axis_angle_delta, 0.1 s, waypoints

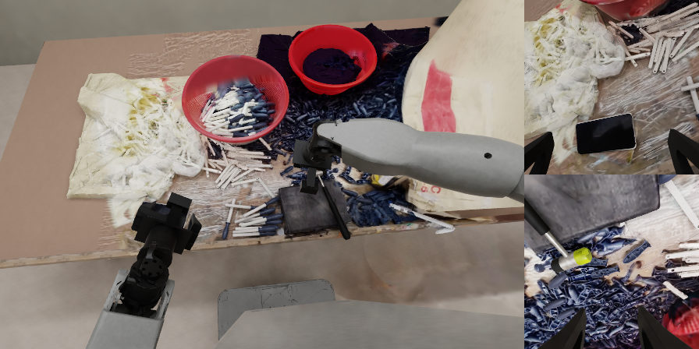R 496 -109 156, 20 1 -98, 25 97 6, 41. L 358 252 238, 77 0 -63, -33 -85 -41, 89. Base. Head -6 66. Camera 165 55 841, 41 -4 -91, -10 -100 0

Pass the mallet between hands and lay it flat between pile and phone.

right position: -2.9 -2.3 -1.7; rotation: -0.11 0.40 0.91 7.8; gripper: 4.2
left position: 0.0 0.0 0.0; gripper: 8.9
base: 0.0 0.0 0.0
head: 0.0 0.2
